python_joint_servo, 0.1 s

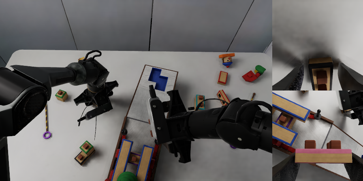R joints 52 71 -43 3 31 -57, 192 -56 189, 35 48 -80, 87 16 47, 63. L joints -28 121 -75 16 42 110, 384 158 17, 21 13 -97, -54 84 0, 48. Camera -35 5 665, 58 1 -81, 1 -100 0
right.servo_j([0.903, 1.238, -0.759, 0.049, 0.545, -0.993])
right.gripper.move(0.063)
left.servo_j([-0.482, 2.115, -1.305, 0.272, 0.731, 1.912])
left.gripper.move(0.048)

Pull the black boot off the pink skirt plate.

right.gripper.move(0.049)
left.servo_j([-0.483, 2.108, -1.307, 0.270, 0.739, 1.913])
left.gripper.move(0.050)
